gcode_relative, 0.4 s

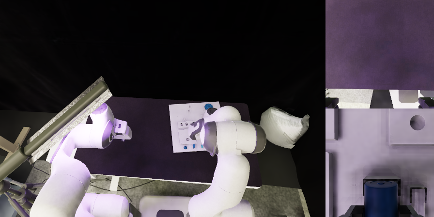R 484 -286 39, -1 0 -100, 8 -100 0, 32. L 328 243 305, 0 1 -100, -5 -100 -1, 78. Camera -102 -42 1215, 56 3 -83, 2 -100 -3

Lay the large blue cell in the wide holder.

T1 G91 G1 X0.1 Y0.0 Z-2.4 A0.0 B0.0 C0.0 S0.0
